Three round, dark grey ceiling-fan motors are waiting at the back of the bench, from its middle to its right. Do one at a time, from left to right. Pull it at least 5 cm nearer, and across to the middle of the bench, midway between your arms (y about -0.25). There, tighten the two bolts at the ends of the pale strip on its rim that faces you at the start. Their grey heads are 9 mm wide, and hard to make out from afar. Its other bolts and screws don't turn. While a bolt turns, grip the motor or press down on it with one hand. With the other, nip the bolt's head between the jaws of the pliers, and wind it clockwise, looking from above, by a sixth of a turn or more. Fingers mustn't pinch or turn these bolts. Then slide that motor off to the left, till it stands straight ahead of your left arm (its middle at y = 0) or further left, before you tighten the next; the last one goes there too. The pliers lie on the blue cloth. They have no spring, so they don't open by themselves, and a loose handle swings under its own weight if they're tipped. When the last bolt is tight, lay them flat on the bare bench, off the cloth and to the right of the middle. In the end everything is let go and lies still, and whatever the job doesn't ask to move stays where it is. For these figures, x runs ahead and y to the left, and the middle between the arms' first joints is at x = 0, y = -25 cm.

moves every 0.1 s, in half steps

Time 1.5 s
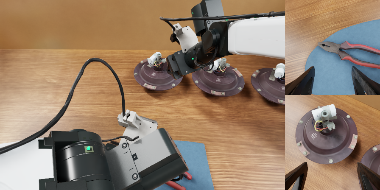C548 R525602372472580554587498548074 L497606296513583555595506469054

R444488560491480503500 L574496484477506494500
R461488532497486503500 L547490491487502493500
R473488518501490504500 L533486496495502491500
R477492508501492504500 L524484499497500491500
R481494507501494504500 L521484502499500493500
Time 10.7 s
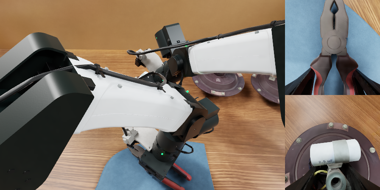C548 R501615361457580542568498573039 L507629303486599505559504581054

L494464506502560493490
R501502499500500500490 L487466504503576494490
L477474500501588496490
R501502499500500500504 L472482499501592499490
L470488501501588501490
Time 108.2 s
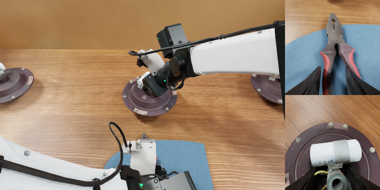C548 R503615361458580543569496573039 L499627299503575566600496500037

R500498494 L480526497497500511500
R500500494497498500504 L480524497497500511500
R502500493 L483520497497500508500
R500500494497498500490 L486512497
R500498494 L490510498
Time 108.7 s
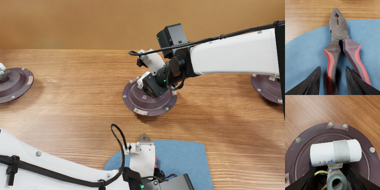C548 R503615361458580543569496573039 L498629298500576565600500500037

R500498494500498500504 L494506500
R500500494 L497502500
R502500493497498500490
R502500493
R502500493497498500504
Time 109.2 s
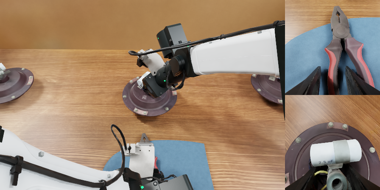C548 R503615361458580543569496573039 L497630298499576565600501500037

R500500494 L499500501501500499463
R500500494497498500490 L499500501501500499463
R500500494 L499498501500500500486
R500500494499498499504 L499498501500500500485
R500498494 L500498500500500500485
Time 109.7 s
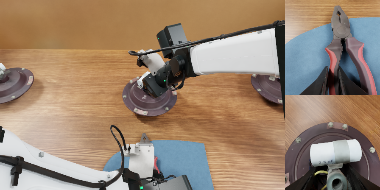C548 R503615361458580543569496573039 L497630298500576565600501500016

R501500496500498500490 L500488500515500507490
R500498494 L501476499531500515490
R502500493497498500504 L500472500536500518490
R502502493 L506470503534502515490
R502500493497498500490 L500476508524512513490
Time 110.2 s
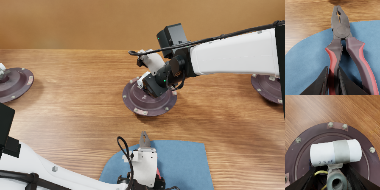C548 R503615361458580543569496573039 L497628297496568574600508498016

R502500493 L494480511515522516490
R502500493497498500504 L483482511509532521490
R500500494 L476482509505538528490
R500500494497498500490 L477484511501538530490
R500500494 L481488512499538528490
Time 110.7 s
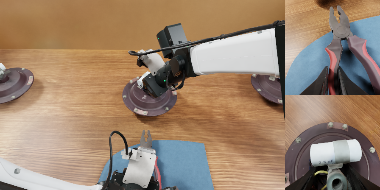C548 R503615361458580543569496573039 L494627298505567574597515480016

R500498494500498500504 L486490511500534525490
R500498494 L486492508500530523490
R502500493497498500490 L487492507501522518490
R502500493 L490494504503518517490
R502500493497498500504 L491496503503512514490
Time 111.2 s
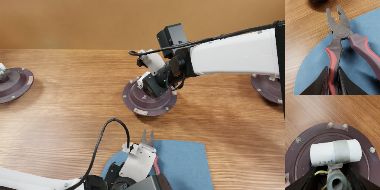C548 R503615361458580543569496573039 L493626300510569572592522467016

R500500494 L493498501503508511490
R500500494497498500490 L493498501503506509490
R500500494 L492500500503504509490
R500500494499498499504 L492500500501504507490
R500498494 L492500500501502507490
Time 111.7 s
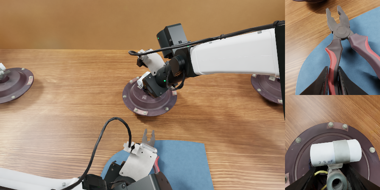C548 R503615361458580543569496573039 L493625300510568572591524465016

R500498494499498501490 L494500500503502506490
R500498494 L494502500
R500500494497498500504 L494502500
R502500493 L494502500
R500500494497498500490 L494502500
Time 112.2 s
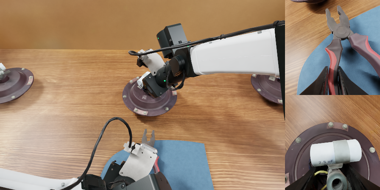C548 R503615361458580543569496573039 L492625300510568572590525464016

R500500494 L496502499
R500498494500498500504
R500500494
R502500493497498500490
R502500493
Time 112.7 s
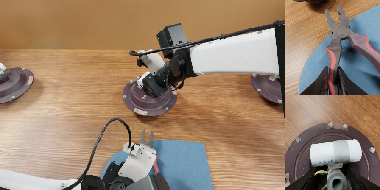C548 R503615361458580543569496573039 L492625300509568573590526464015

R502500493497498500504
R500500494
R500500494497498500490 L503492506498502474490
R500500494 L505484509495506449490
R500498494500498500504 L508468509493508446490
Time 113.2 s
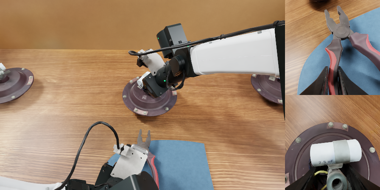C548 R503615361458580543569496573039 L488627300516567572592517464015

R500498494 L527446510491510447490
R502500493497498500490 L548440509494508456490
R502502493 L554442510498506463490
R502500493497498500504 L547450505500504475490
R502500493 L544448508503502477490
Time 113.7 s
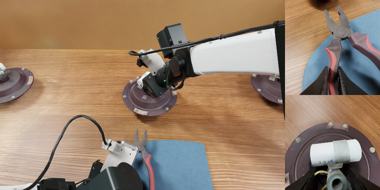C548 R503615361458580543569496573039 L487625300523569569591509460015

R500500494497498500490 L548436512508500476490
R500500494 L551426515512496478490
R500500494497498500504 L558420519512488478490
R500500494 L567414527513478476490
R500498494500498500490 L576416535512464472490
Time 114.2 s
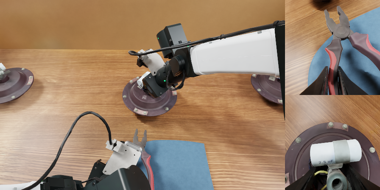C548 R503615361458580543569496573039 L487622299515570570591518463015

R500498494 L577428537510452473490
R502502493497498500504 L573446538513448471490
R502500493 L571456540519448465490
R502500493497498500490 L560470537522458465490
R502500493 L553478532523466466490
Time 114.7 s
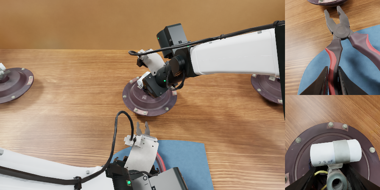C548 R503615361458580543569496573039 L493623303495566575596524485015

R500500494497498500504 L546480525522476468490
R500500494 L546476522522484468490
R500500494497498500490 L546466519518488469490
R500498494 L541464516515490472490
R500498494500498500504 L538464516510492473490
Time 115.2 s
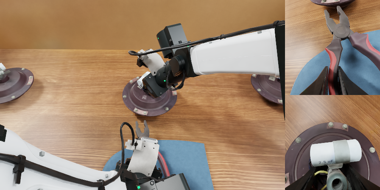C548 R503615361458580543569496573039 L494624304493562578597522491015

R500498494 L539466515510492473490
R502500493497498500490 L538466513509494475490
R502500493 L538466513509494475490
R502500493497498500504 L534468512509494478490
R500500494 L528474509506496483490
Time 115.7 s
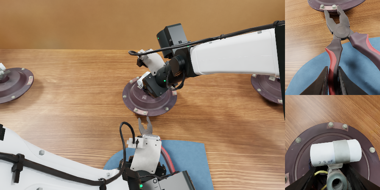C548 R503615361458580543569496573039 L497622306496560580599515494015

R500500494497498500490 L515482505503498489490
R500500494 L507490502502498493490
R500500494500498500504 L504492501
R500498494 L504492501
R502500493497498500490 L504492501
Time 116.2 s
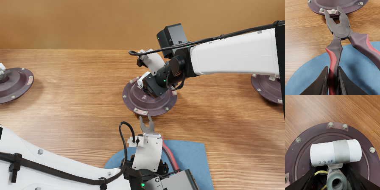C548 R503615361458580543569496573039 L498621306497559581599512495015

R502502493 L503494500
R502500493497498500504
R502500493
R502500493497498500490
R500500494
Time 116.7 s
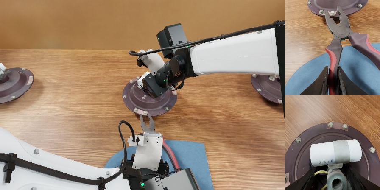C548 R503615361458580543569496573039 L499620306497559581599511495015

R500500494497498500504 L499504504500502503490
R500500494 L498506510
R500498494500498500490 L497514520
R500498494 L492522527497506508490
R502500493497498500504 L485528525496506513490
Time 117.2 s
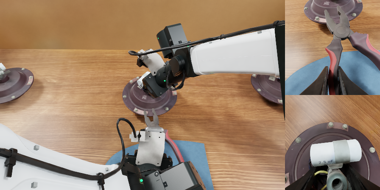C548 R503615361458580543569496573039 L502618309501556583600505495015

R502500493 L477538517494506520490
R502500493497498500490 L476544504490506521490
R500500494 L475546497488506520490
R500500494497498500504 L475544494488504517490
R500500494 L476542492490504515490
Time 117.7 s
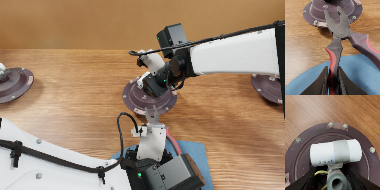C548 R503615361458580543569496573039 L502618311501556583600507494015

R500500494499498499490 L475540494491502514490
R501498496 L475540494491502514490
R500500494500498500504 L479534495493502513490
R500498494 L487522496494502508490
R502500493497498500490 L496508499
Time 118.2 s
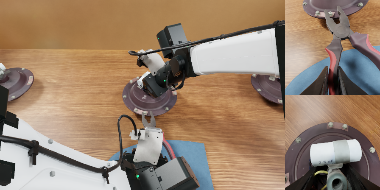C548 R503615361458580543569496573039 L499623311499559581599513492015

R502502493
R502500493497498500504
R502500493
R502500493497498500490 L497502503
R500500494 L497504503
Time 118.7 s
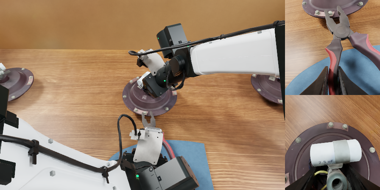C548 R503615361458580543569496573039 L499623311499559581599513492015

R500500494497498500504 L496508507501498499490
R500500494 L496510510
R500500494500498500490 L493510510
R500498494 L493508507500498500490
R502500493497498500504 L497504503
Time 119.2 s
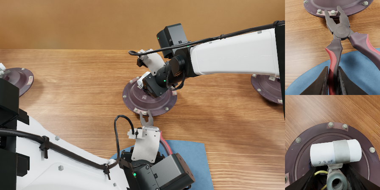C548 R503615361458580543569496573039 L497625313498559581599512494015

R502500493
R502500493497498500490
R500500494
R500500494497498500504
R500500494
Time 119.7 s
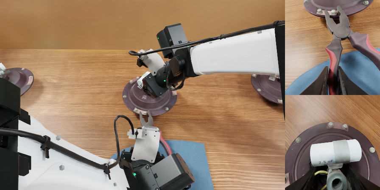C548 R503615361458580543569496573039 L497625313498559581599512494015

R500500494499498499490
R500498494
R500498494500498500504 L503500500500500500521
R501498496 L501500501500500500521
R502502493497498500490 L503500500500500500517
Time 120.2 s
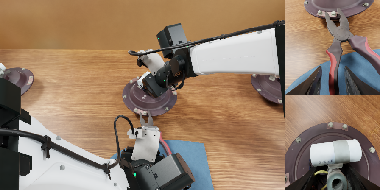C548 R503615361458580543569496573039 L498625313498558582599512494035

R502500493
R500500494497498500504 L501504499
R500500494 L501504499
R500498494500498500490 L501496499497502500510
R499498496 L503486500497502500510
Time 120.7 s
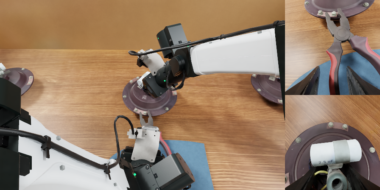C548 R503615361458580543569496573039 L497625313497558581599513494042

R500500494497498500504 L506466500497502500507
R502500493 L511444503
R500498497500498500490 L521434507500498489500
R499498496 L522438509499494484500
R500500494500498500504 L527464516490480481519
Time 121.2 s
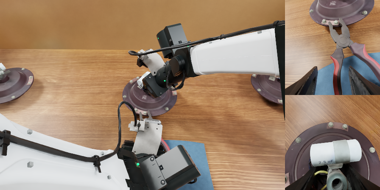C548 R503615361458580543569496573039 L497618313493560580598517496051

R500500494 L532482522485466476519
R502502493497498500490 L542500526484458469531
R502502493 L541522522482454467523
R500500494497498500504 L529526513484462471516
R500500494 L524520508489470474506
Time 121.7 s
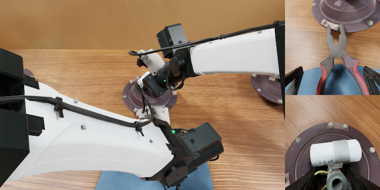C548 R503615361458580543569496573039 L503618318482568571598508518091

R500498497500498500490 L516512502493482481500
R500498497 L510508499495490489500
R501500496500498500504 L506506497496494493500
R501498496 L504506499496498496500
R500500494497498500490 L504506499
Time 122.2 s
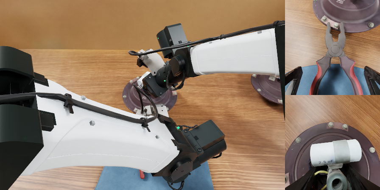C548 R503615361458580543569496573039 L504618318481570569597502524092

R500500494 L504506499
R499498496500498500504 L504504499
R500498497
R501500496500498500490
R501500496
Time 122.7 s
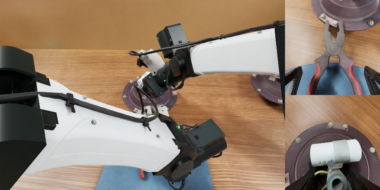C548 R503615361458580543569496573039 L504619318482571568597502524092

R500500494497498500504
R502500493 L499508499499500499500
R500498497500498500490 L499516499499500496500
R500498497 L497528497
R501498496500498500504 L492538494
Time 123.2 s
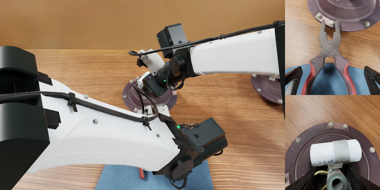C548 R503615361458580543569496573039 L506620318485572568597498524092

R501500496 L485548490496500504500
R500500494499498499490 L482548490496500507500
R500500494 L486532494497500506500
R500498497500498500504 L489520497
R500498497 L489514497
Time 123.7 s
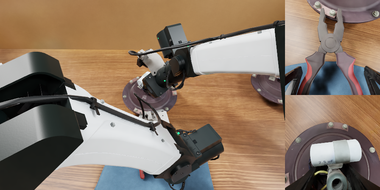C548 R503615361458580543569496573039 L506625318483572567597500524092

R500498494500498500490 L490510496
R500500494 L490508496
R500500494497498500504 L492508494
R500500494 L492508494
R500498497500498500490 L490508496
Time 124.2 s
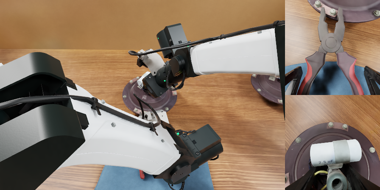C548 R503615361458580543569496573039 L505626318483572567597500524092

R500498497 L493506496
R500500494500498500504 L494504497
R500500494
R500500494497498500490 L499500499500502500463
R502500493 L500500500500500500463
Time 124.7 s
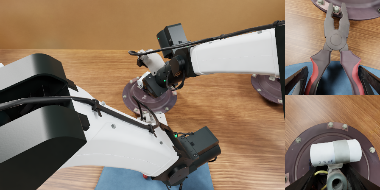C548 R503615361458580543569496573039 L504626318483572567597501524072

R499498496500498500504 L500498500500500500482
R500498497 L503498500499500499488
R501498496500498500490 L503498500499500499488
R500500497 L503498500499500499488
R500500497499498501504
